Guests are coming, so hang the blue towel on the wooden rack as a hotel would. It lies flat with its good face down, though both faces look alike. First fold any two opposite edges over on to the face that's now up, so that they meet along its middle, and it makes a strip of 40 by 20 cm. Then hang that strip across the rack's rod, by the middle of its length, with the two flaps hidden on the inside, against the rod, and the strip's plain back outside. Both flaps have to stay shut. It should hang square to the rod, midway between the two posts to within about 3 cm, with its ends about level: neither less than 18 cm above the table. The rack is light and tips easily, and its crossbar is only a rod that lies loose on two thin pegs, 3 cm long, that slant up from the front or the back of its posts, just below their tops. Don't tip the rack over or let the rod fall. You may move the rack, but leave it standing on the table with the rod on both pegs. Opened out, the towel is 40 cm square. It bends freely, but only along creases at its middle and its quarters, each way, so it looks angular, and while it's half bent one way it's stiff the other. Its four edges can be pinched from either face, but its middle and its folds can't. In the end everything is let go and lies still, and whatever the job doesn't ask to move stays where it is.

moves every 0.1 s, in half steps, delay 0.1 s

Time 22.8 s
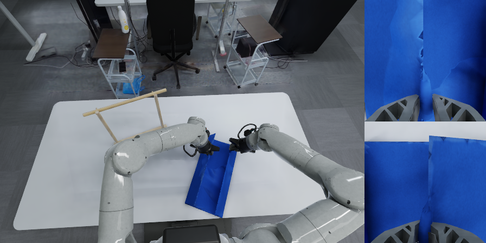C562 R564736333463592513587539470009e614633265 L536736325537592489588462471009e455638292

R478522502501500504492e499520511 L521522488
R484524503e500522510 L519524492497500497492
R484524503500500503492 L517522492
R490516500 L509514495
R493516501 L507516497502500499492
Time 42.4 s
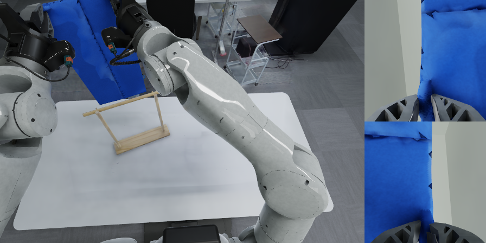C562 R457559368440491579504400492009e553591268 L422559353487491599496600508009e414594216

R490506526 L489506527
R489508527 L489508527
R490508526 L489508527
R490514523 L490512523
R492520519 L492518519
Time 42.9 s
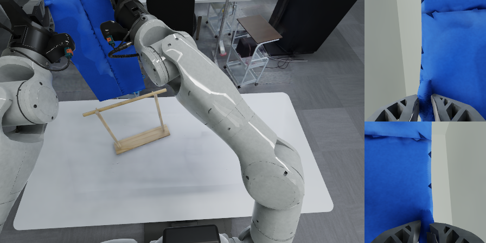C562 R454561375440491579504400492009e546595272 L419561360487491599496600508009e414593222

R491522518 L491522518e487510516
R490524516 L488524517499500498492e487510516
R495526509 L495526509496500495492
R500528503 L500528503
R502532499 L502530499496500498492
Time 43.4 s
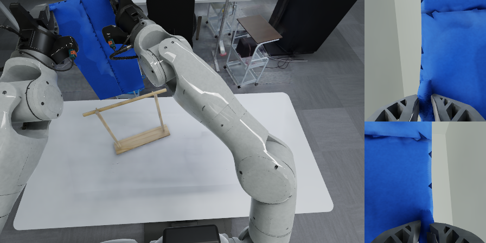C562 R453566378440491579504400492009e545597274 L418566364487493599497600507009e412595225

R500532497 L500532497495500497492
R500532497 L499530498495500497492
R499530496 L499530498
R500528497 L499528498496502498492
R499530496497500497492 L499528496495502497492
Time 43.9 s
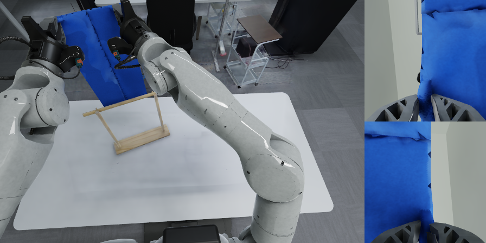C562 R453573378440491579504400492009e549597275 L418573364487496599498600504009e411596224

R501530494 L501530494493500498492
R502530493496498498492 L502530493493500498492
R502530493 L502530493495500497492e485514497
R501528492 L499530493493500495492e483514498
R504530492496500498492 L502530493493500495492
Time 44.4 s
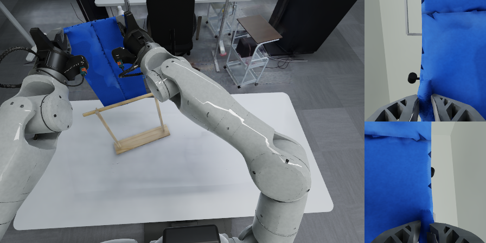C562 R453581377439494579503400494009e552597275 L418581362487502599500600498009e408598222

R505530493 L503528495495500497492
R502528493496500498492 L502528493495500497492
R502530490 L501528492493500498492
R504528489496500498492e518504506 L502528490492502496492
R504528489493500498492 L502528490493500495492
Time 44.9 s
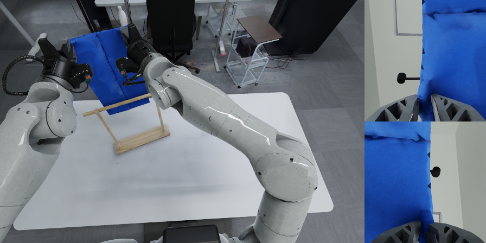C562 R454588375440497580501400497009e555597275 L419588361487507599502600493009e407599221

R501528489493500498492 L500530490493500495492
R501530489494500499492 L502530490493500498492
R503528487494498499492 L501530492492500496492
R504528489494498499492 L502530490492500496492
R501526489496500498492 L502528490492500496492
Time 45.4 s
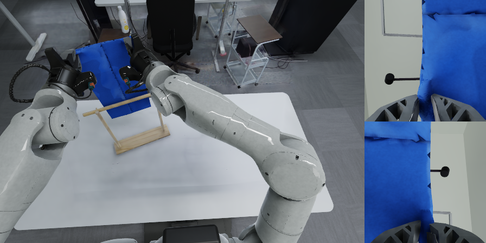C562 R455596373439501580500400501009e558597276 L420595358487514598505599487009e405601219

R503526487496500498492 L504528489492500496492e486514496
R504526486496500498492 L503528487495500497492e486516496
R507524487494500499492 L507526487495502497492
R506524485494500499492 L504526486493500495492
R505524483496500498492 L504528486492500496492
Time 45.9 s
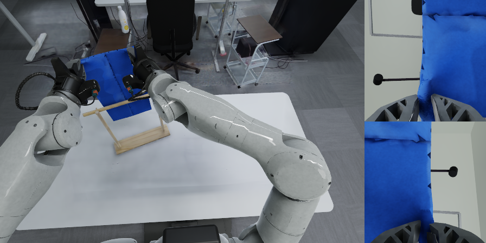C562 R456603370440505580498400506009e561597276 L421602356488520597507598481009e403603218

R503524482496498498492 L504528486492500496492
R505524483496498498492 L504528486493500495492
R506524485496500498492 L506526488495500497492
R506522482496500498492 L506526485493500498492
R505522481496500498492 L506526482492500496492
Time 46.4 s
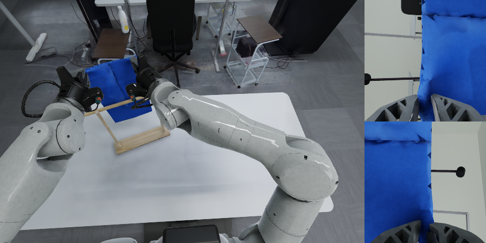C562 R458609367440509579497400509009e564597275 L423608352488526596510596475009e402604216

R506520479496500498492 L506524482493500495492
R506520479 L506524482495500497492
R506520479497500500492 L506524482493502498492
R506522479494500499492 L506526482492502496492
R506518479 L506524482493500495492e488516494
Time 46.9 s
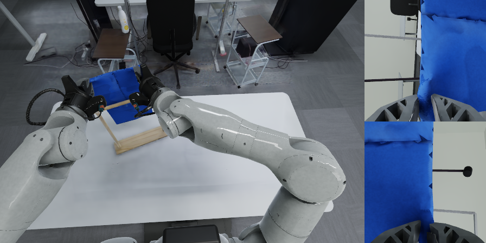C562 R460615363440513579495401512009e567597274 L424614348489531594512595470009e401606214

R506518482497498500492e518506503 L506524482495500497492e487516497
R508518481 L509522482495500497492
R508518478496500498492 L509522480493500498492
R507518477 L509522480493500498492
R507516477 L508522478495500497492
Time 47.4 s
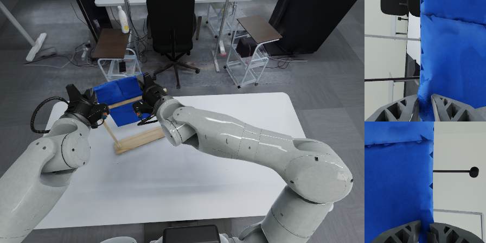C562 R461621358440516579494401515009e570598274 L426620343489536593514593465009e400608212

R508518475497500500492 L508524478493500495492
R508518475 L509524480492500496492
R506510482 L506516485
R506512482497498500492 L507516484495502497492
R506514479 L508520481492502496492
